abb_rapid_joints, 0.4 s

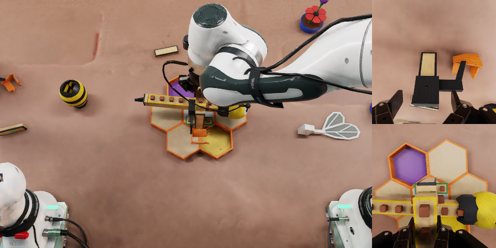R joints 43 15 13 -112 -4 128 62, 337 -17 194, 1 1 -100, -5 -100 -1, 32. L joints 19 36 16 -95 -14 96 -1, 442 783 90, -40 -40 -82, 68 -74 3, 76. Camera -89 19 1042, 36 1 -93, 0 -100 -2
T_ROB_R: MoveAbsJ [43.4,14.6,12.9,-111.7,-3.8,128.0,61.9], vmax, fine, tool0;
T_ROB_R: g_MoveTo 32.0;
T_ROB_L: MoveAbsJ [19.2,36.0,15.7,-94.9,-14.1,95.7,-0.9], vmax, fine, tool0;
T_ROB_L: g_MoveTo 75.8;

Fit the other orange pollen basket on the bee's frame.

T_ROB_R: g_MoveTo 0.0;
T_ROB_L: MoveAbsJ [19.2,36.4,15.7,-94.2,-14.1,95.3,-0.9], vmax, fine, tool0;
T_ROB_L: g_MoveTo 75.9;
